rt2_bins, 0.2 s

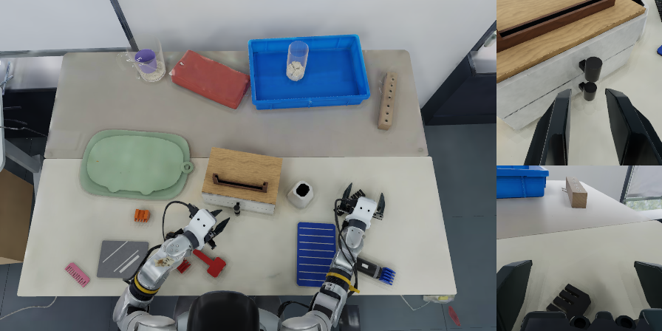R 380 -366 33, 92 -35 -17, -35 -94 6, 82. L 288 30 103, 64 -64 -43, -71 -71 0, 24. Camera 56 -44 1085, 35 1 -94, 1 -100 -1

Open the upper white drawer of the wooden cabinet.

0 128 128 128 128 128 128 0 131 123 128 128 128 128 180
